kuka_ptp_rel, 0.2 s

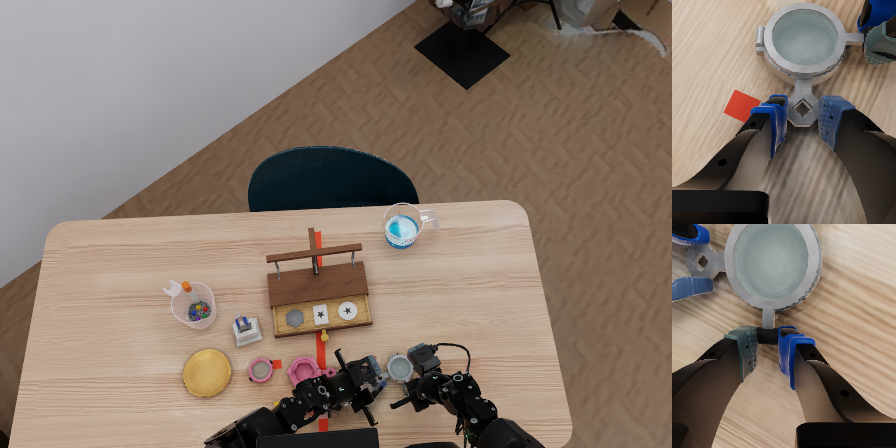R joints 6 52 -43 77 55 10 -23, 203 -184 20, 22 33 -92, 38 -90 -23, 15. L joints -24 -1 68 43 -13 -13 -4, 228 -116 15, 31 -72 -62, -92 -39 -1, 22. Camera -29 -26 1299, 44 -2 -90, -6 -100 -1

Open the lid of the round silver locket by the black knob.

R: PTP_REL {A1 -0.13, A2 0.25, A3 0.03, A4 0.37, A5 0.13, A6 -0.09, A7 0.05}
R: GRIP(0.0)
L: PTP_REL {A1 0.03, A2 0.01, A3 -0.02, A4 0.29, A5 -0.07, A6 0.08, A7 0.21}
L: GRIP(0.0)
